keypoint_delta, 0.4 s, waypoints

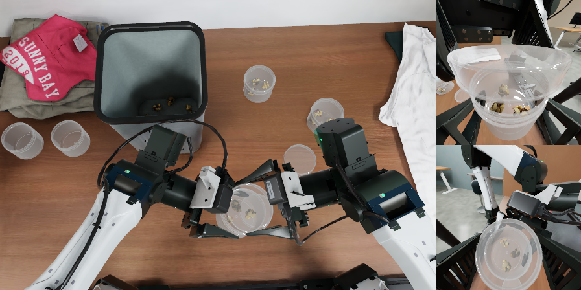R 51 615 125, -94 28 -19, -23 -10 97, 83. L 35 679 127, 91 32 -27, -27 -7 -96, 79. Camera 922, 0 93 36, 100 0 0

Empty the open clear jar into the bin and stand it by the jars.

R560517490464486619536526541 L458473495528516587480512513
